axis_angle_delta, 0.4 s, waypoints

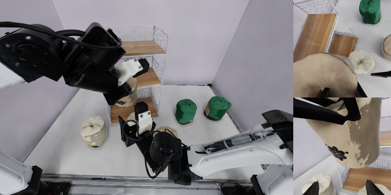R 188 69 261, 82 56 8, 57 -81 -15, 64. L 228 75 352, 64 -34 -68, -74 -52 -44, 31. Camera -87 6 590, 76 0 -66, 2 -100 2

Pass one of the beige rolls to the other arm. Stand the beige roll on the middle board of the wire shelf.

right position: 1.0 0.7 2.4; rotation: 0.91 0.06 -0.41 13.6; gripper: 6.4
left position: 0.0 0.0 0.0; rotation: 0.93 0.36 0.05 0.1; gripper: 2.8
